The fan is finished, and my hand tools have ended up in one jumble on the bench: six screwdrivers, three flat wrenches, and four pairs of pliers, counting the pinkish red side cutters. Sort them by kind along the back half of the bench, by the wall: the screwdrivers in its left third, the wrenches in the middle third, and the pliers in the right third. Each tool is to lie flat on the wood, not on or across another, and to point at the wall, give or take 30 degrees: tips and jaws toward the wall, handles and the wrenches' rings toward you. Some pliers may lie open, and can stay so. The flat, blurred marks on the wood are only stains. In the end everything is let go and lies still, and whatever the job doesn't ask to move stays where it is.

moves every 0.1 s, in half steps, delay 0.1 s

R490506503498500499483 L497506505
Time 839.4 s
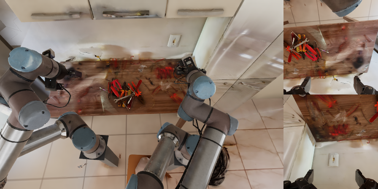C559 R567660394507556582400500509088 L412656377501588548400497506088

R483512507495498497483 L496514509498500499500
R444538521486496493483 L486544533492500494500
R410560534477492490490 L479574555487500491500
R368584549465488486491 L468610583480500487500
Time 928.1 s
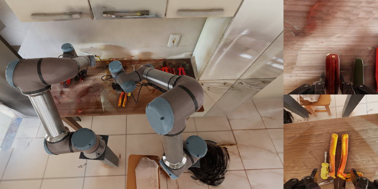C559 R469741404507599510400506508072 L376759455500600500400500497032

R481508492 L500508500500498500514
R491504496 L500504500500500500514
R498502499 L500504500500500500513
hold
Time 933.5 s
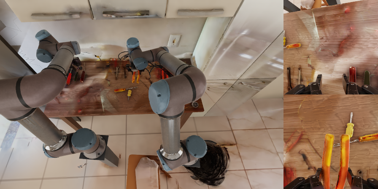C559 R495730440505600507400505504056 L387715438531595501405531497045

R555522537496498501490 L548514487487456506500
R591534561495496503490 L580524481479430508500
R631548587493494504490 L613532472472400512500
R657556607491492506490 L638540466466378513500
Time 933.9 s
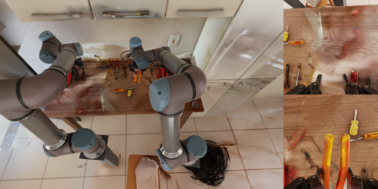C559 R502733445504600505400504503056 L394717436529596501407528476045

R674564619491492506490 L653546460464362514500
R684568625491492506490 L662548457462354514500
R666580611493492506490 L668550455465346516500
R644590596495494505490 L676554453465340516500
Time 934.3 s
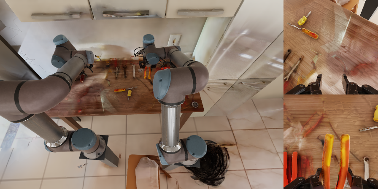C559 R523741459502600502400502499056 L410723432523597500431517430045

R603602568497496503490 L684556451467332517500
R565610543 L691558449467324517500
R537598523 L699560447470316518500
R520582511 L708562443472308518500
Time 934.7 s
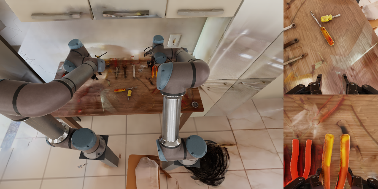C559 R534753467500600500400500497056 L427728428518598500474505403045

R509560504 L716564441474300519500
R504542501 L724566439477292521500
R502526499498498501514 L731570437478284520500
R501516498498498501514 L741572434481276522500
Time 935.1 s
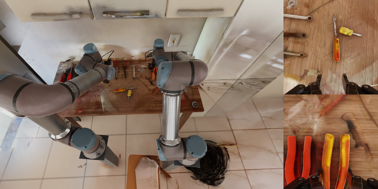C559 R535760468500600500400500497056 L443733424512599500526496404045

R501510498498500501514 L741572434485276523500
R499508498500500500514 L741574432487276522500
R499506498500500500514 L715568439491298521500
L692560443494322518500
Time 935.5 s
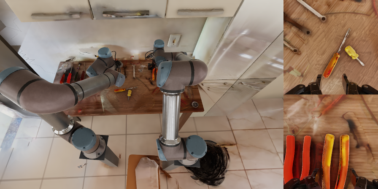C559 R536760468500600500400500497069 L458737420507600499567495426045

L659550452498352515500
R499502496 L624538461499384513500
R499502498 L591528470500414508500
L559518480502444506500
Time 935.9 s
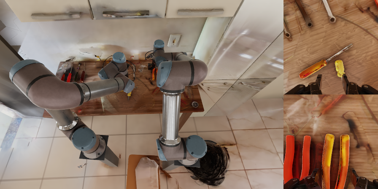C559 R536761468500600500400500497070 L474742416502600499595498469045

L534510489501468504500
L517504495501484502500
L508502498500494500500
L504500501
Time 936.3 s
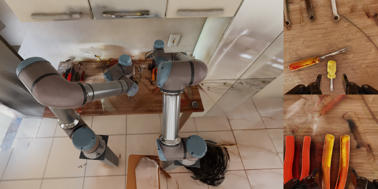C559 R536761467500600500400500497070 L479744414500600500599500487045

hold
hold
hold
hold
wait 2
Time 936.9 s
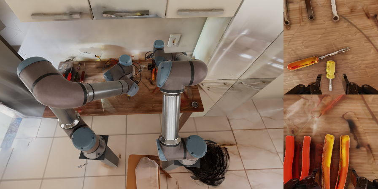C559 R535761467500600500400500497070 L480744414500600500599500487045

R500492500 L498508501
R500486500 L500516500
R501458498 L500542500
R503430495501500502500 L499568498
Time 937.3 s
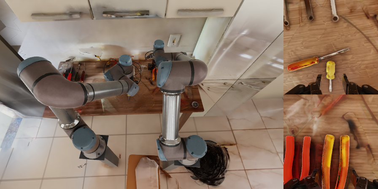C559 R536760467500600500400500497070 L480745414500600500599500487045

R517406469501500510500 L499576498
R528394443500500516500 L499576498
R546380409499500527500 L499566498
R556372384499500533500 L499556496
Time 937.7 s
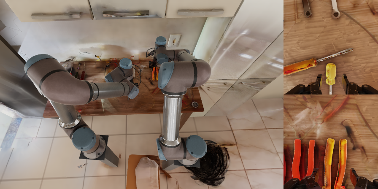C559 R538749463496600500400496497070 L480753414500600500599500487045

R563356372499500535500 L499548496
R564342365500500537500 L499544496
R561342370499500535500 L499534496
R556346377499500533500 L499526496
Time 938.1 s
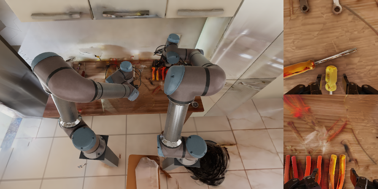C559 R545732448481598499402481497070 L480759414500600500599500487045

R543378404499500527500 L499518498
R531410428499500521500 L499510498
R519444454501500512500 L500506500501500502487
R511468472500500506500 L500504500501500502487
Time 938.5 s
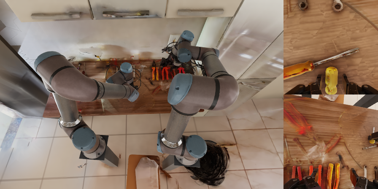C559 R550717437470596499405470497070 L480761414500600500599500487045

R507484486 L500502500501500502460
R504492493 L500500500500500500460
R503496495 L501500502500500500463
L501498502500500500468
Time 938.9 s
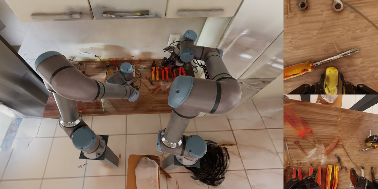C559 R551716436469595498405469497070 L480761414500600500599500486029

L501496502500500500475
L500494500500500500475
L498472501500500500475
L498450501
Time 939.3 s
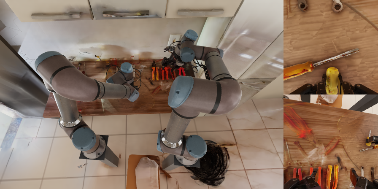C559 R551715435469595499405469497070 L480761414500600500599500486025

L484418508500514500490
L469394516500528500490
L431390537500564500490
L399392556500596500490
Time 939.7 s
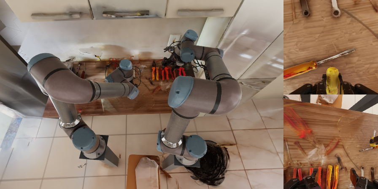C559 R551715435469595498405469497070 L478753415500600500598500481025

L370400572500624500490
L352408581500642500490
L343414585500648500490
L337416587500654500490
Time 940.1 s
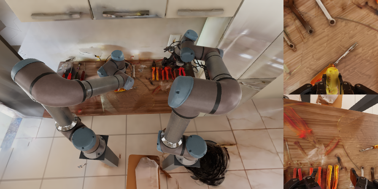C559 R551715435469595499405469497070 L463740424500600500577500436025

L358428575500632500490
L380440563499612498490
L412456544499580498490
L445472527499550498490
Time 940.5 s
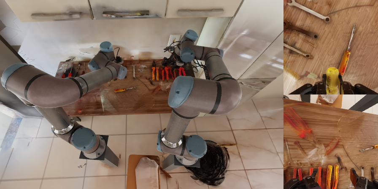C559 R551715435469595498405469497070 L448732432500600500536500407025

L471484514500526500490
L485492506500514500490
L492496502500506500490
hold
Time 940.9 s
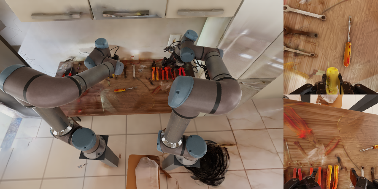C559 R551715435469595498405469497070 L444730434500600500525500403025

hold
hold
hold
hold
